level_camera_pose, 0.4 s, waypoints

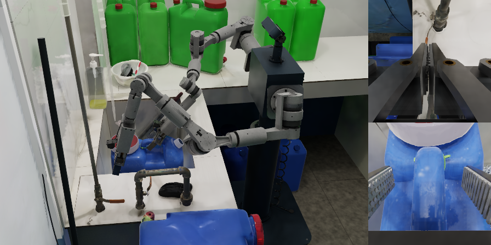R -158 1079 1411, -66 74 -11, -10 6 99, 71. L -234 909 1035, -28 95 -14, -12 11 99, 1. Camera 1096, 0 56 83, 100 0 0
R460770603434574489490506599071 L442727509472595486488511599001

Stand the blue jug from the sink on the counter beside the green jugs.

R461763603434574488490507599000
